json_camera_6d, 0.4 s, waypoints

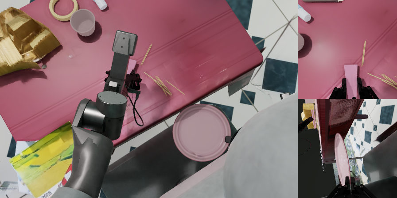R 213 110 1059, -94 -8 34, 31 26 91, 2. L -56 -69 1020, 13 -39 91, 97 23 -4, 22. Camera 1017, 0 -19 -98
{"right": {"position": [0.213, 0.110, 1.059], "rotation": [0.160, -0.963, 0.219, 0.310, 0.260, 0.915], "gripper": 0.002}, "left": {"position": [-0.056, -0.069, 1.020], "rotation": [0.190, -0.893, -0.408, 0.973, 0.227, -0.044], "gripper": 0.022}}

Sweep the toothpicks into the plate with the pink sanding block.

{"right": {"position": [0.213, 0.110, 1.059], "rotation": [0.160, -0.962, 0.220, 0.310, 0.260, 0.914], "gripper": 0.000}, "left": {"position": [-0.053, -0.059, 1.031], "rotation": [0.169, -0.897, -0.407, 0.978, 0.203, -0.039], "gripper": 0.010}}
